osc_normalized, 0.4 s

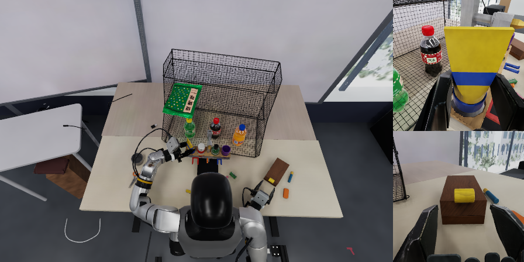R 191 -283 55, 79 -61 -1, -61 -79 0, 54. L 329 70 176, 45 -88 -16, -89 -46 3, 35. Camera -150 38 1027, 55 1 -83, 0 -100 -1

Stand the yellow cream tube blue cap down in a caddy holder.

[0.000, 0.000, 0.000, 0.000, 0.000, 0.000, -0.34, -0.004, -0.034, -0.118, 0.040, -0.003, -0.004, 1.00]
